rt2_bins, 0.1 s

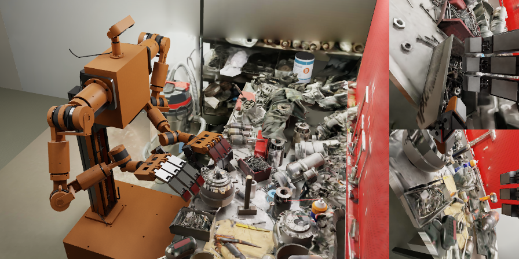R 465 -356 209, 55 25 -80, -37 93 3, 114, tips -129 -32 146, -226 -161 109, -205 -195 105, -176 -220 91. L 500 -92 63, 28 -6 -96, 92 29 25, 26, tips -134 66 123, -124 96 122, -99 122 122, -76 146 111. Camera 915 -1471 1281, -28 78 -56, 94 34 0

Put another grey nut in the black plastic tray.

0 128 128 128 128 128 128 0 128 128 128 128 128 128 128 128 128 128 128 128 128 136 136 128 129 127 201 128 128 128 128 128 128 128 128 128 128 128 128
